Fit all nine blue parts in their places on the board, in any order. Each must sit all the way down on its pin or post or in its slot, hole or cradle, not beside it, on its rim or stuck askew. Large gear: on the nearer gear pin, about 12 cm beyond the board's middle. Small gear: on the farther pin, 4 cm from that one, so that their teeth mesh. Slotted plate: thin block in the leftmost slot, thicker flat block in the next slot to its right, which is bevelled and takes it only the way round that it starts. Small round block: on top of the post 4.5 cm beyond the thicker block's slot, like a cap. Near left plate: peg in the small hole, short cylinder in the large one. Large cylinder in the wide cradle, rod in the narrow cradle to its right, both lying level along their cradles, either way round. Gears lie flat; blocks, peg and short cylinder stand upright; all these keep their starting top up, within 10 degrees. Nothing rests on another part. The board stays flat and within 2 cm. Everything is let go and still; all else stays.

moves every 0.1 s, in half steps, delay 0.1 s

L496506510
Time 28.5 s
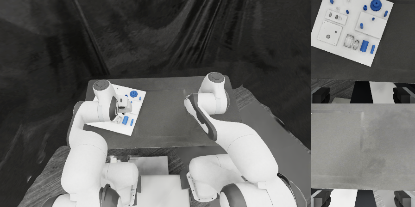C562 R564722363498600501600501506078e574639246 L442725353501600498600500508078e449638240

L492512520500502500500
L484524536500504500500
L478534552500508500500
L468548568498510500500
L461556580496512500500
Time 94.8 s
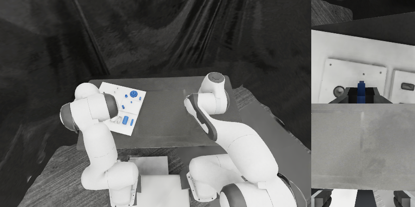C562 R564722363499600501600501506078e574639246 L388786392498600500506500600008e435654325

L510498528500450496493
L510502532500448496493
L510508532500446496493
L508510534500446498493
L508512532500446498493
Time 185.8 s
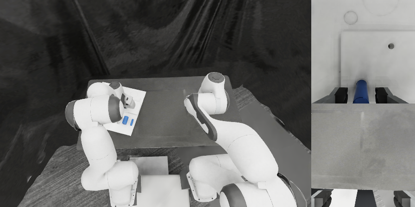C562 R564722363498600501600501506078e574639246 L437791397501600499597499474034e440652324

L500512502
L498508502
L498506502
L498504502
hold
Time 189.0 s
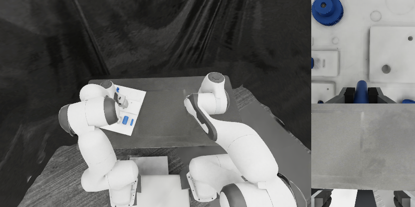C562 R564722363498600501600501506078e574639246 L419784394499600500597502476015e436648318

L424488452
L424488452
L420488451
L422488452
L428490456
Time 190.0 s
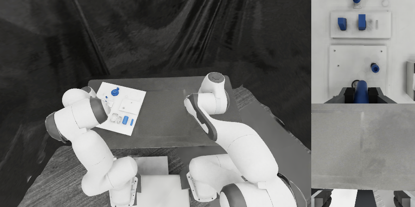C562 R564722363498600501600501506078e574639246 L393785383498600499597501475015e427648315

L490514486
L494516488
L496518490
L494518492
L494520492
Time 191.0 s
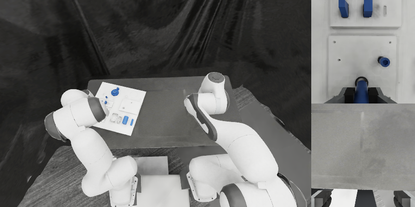C562 R564722363498600501600501506078e574639246 L391789381499600499597500475015e424650317

hold
hold
hold
L504500502
hold
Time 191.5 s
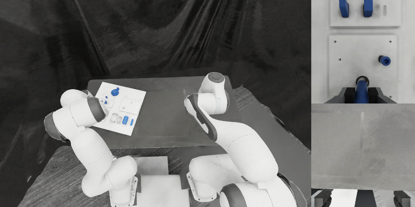C562 R564722363498600501600501506078e574639246 L391789381500600499597500474015e424650317

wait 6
L500502500
hold
hold
hold
L500502500
L500502500
L500502500
L500502500
L500502500
L500502500
hold
L500502500
hold
L500502500
hold
L500502500
hold
L500502500
hold
L500502500
hold
L500502500
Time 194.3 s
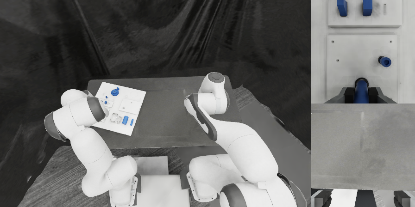C562 R564722363498600501600501506078e574639246 L391791381500600499597500474015e423651317

hold
L500502500
hold
L500502500
L500504500
L500504500
L500506500
L500508500
L500510500
L500512500
L500514500
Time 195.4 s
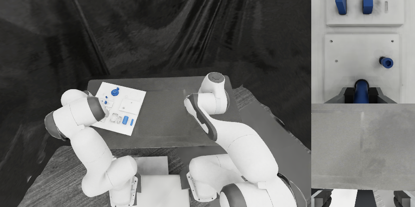C562 R564722363498600501600501506078e574639246 L391792381500600500597500474015e423651318

L500510500
L500506500
L500506500
L500506500
L500506500
L500506500
L500506500
L500506500
L500502500
L500496500
L500496500500498500520
L500496500500498500520
L500496500500500500519
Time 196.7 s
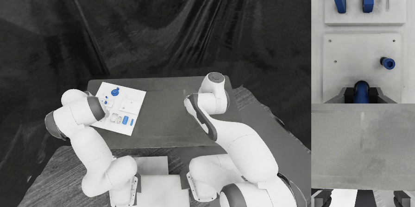C562 R564722363498600501600501506078e574639246 L391793381500600500597500474035e423652319

L500496500
L500494500
L500494500
L500494500
L500494498
L502486494
L506480488
L506466488
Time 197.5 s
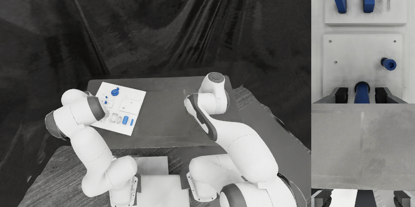C562 R564722363498600501600501506078e574639246 L391792382500600500597500474033e423651318

L506454488
L512438484498488500500
L518424480496478500500
L544434474496464498500
L568450468496456498500
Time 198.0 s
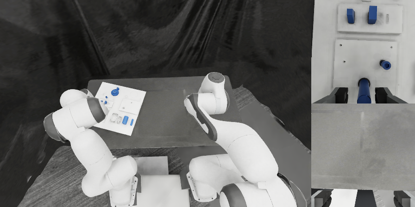C562 R564722363498600501600501506078e574639246 L392784383499600501599501483033e426648315

L588470465496450498500
L596484461496448498500
L596490461496446500536
L592492463498444500536
L588490463500444502520
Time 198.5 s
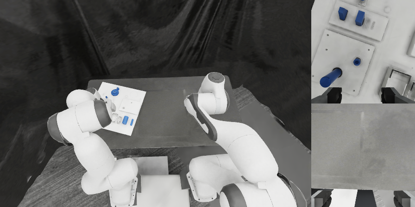C562 R564722363498600501600501506078e574639246 L409782379500600499598500519070e434643310

L586490465500444502500
L586490465500444500500
L586492465502444500500
L584492467502446500500
L584492465502446502500
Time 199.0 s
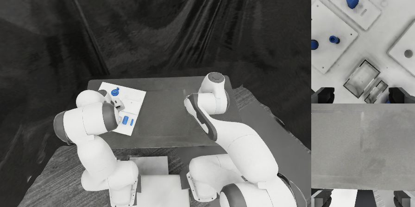C562 R564722363498600501600501506078e574639246 L426782376500600499586500552067e441641308

L584492467500444502500
L584492467500444500500
L584492467502444500500
L582492467502444500500
L580496467502446500500
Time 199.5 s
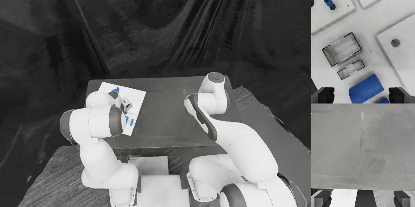C562 R564722363498600501600501506078e574639246 L442782373500600499562500578067e447640307

L574500468500448500500
L554500472500460500500
L540510476500466502500
L528516480502470502500
L522522482502472502500
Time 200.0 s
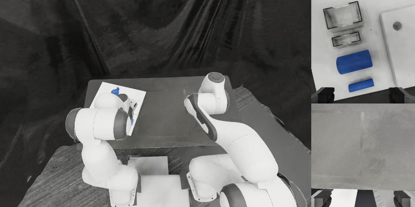C562 R564722363498600501600501506078e574639246 L452783371500600500543500590067e451640306

L520526482500476500500
L516524484500480500500
L510524488498484500500
L508524488500486502500
L508524490500486502500
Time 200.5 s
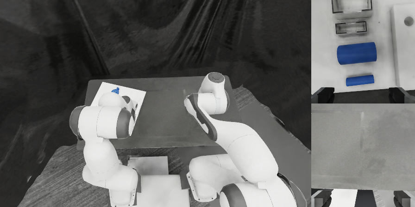C562 R564722363498600501600501506078e574639246 L454787369500600500531500595067e453642309

L508526492500486500500
L506524492500488500500
L504518494500492500500
L504512496
L504508498
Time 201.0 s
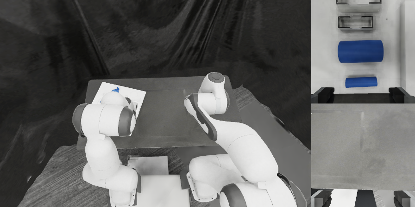C562 R564722363498600501600501506078e574639246 L455789369500600500526500596067e454643311

L506506498
L506506498
L504506498
L504504498
hold
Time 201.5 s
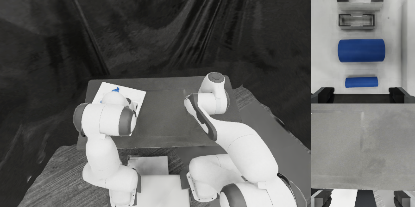C562 R564722363498600501600501506078e574639246 L455790368500600500525500597067e454643311

hold
hold
hold
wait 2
L494506502500496500500
L490512502500494500500
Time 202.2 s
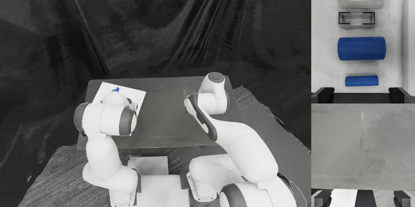C562 R564722363498600501600501506078e574639246 L456790368500600500525500597067e454644312

L490512502
L492516502498496500500
L492518502
L494516504
L494514504
